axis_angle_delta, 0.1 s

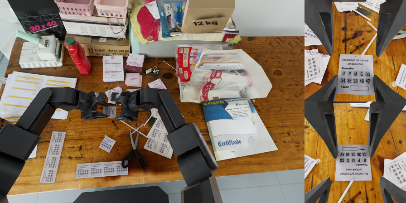R 476 -33 75, 5 70 -71, 100 -6 0, 68. L 476 18 77, -3 -71 -70, -100 4 0, 49. Camera 148 -87 821, 44 -12 -89, -9 -99 8

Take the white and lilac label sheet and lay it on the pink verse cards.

right position: -0.3 1.4 -0.5; rotation: 0.42 0.86 0.29 0.6; gripper: 6.9
left position: 0.0 0.3 0.1; rotation: 0.64 -0.60 -0.48 0.7; gripper: 3.9
